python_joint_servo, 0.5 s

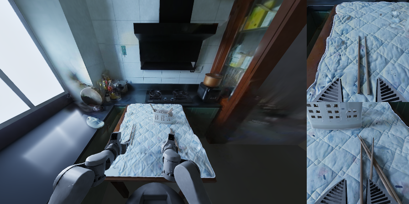R joints -77 2 -27 -133 23 -53 -55, 437 -100 68, 69 -15 -71, -21 -98 0, 34. L joints 86 11 -2 -149 -25 63 19, 435 232 102, 75 0 -67, 0 -100 0, 60. Base. Camera 53 23 699, 84 0 -55, 0 -100 0
right.servo_j([-1.339, 0.036, -0.468, -2.316, 0.408, -0.927, -0.954])
right.gripper.move(0.034)
left.servo_j([1.506, 0.200, -0.042, -2.599, -0.431, 1.093, 0.329])
left.gripper.move(0.060)
base.move(0.000, 0.000, 0.000)

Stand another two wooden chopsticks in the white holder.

right.servo_j([-1.386, 0.051, -0.474, -2.321, 0.509, -0.904, -1.094])
right.gripper.move(0.036)
left.gripper.move(0.061)
